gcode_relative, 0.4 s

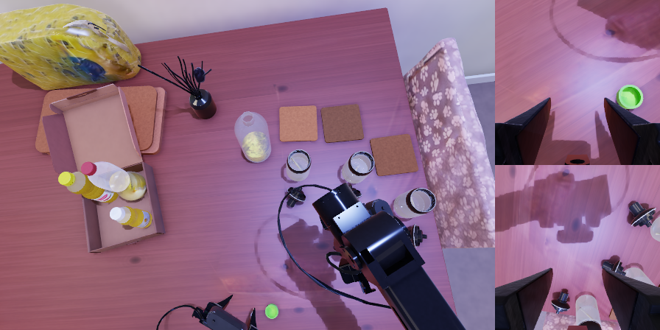R 309 -109 185, 1 3 -100, 95 31 2, 55. L 165 105 57, 56 -25 -79, -47 -88 -5, 58. Camera 298 -5 851, 25 12 -96, 1 -99 -12

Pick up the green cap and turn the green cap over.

T1 G91 G1 X0.0 Y0.0 Z0.0 A0.0 B0.0 C0.0 S56.1
T2 G91 G1 X-14.0 Y-27.4 Z-8.0 A0.8 B3.5 C-1.8 S58.4
